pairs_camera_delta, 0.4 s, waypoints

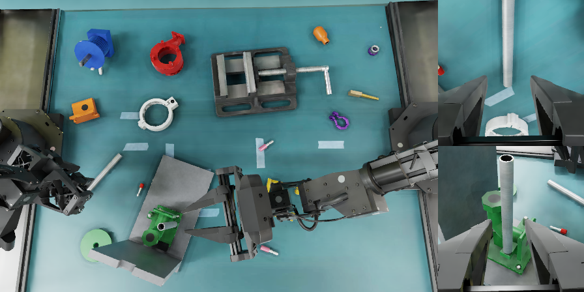R -51 130 516, -95 22 22, -17 -96 22, 28. L -280 61 603, 17 4 98, -79 -60 16, 37. Camera 673, -2 -23 -97

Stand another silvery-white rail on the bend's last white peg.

R: position x=+0 y=+0 z=+0 rotation rx=+0.1 ry=+0.0 rz=+0.0 grip=+1 | L: position x=-1 y=+21 z=+54 rotation rx=+1.2 ry=+0.6 rz=+1.3 grip=-1
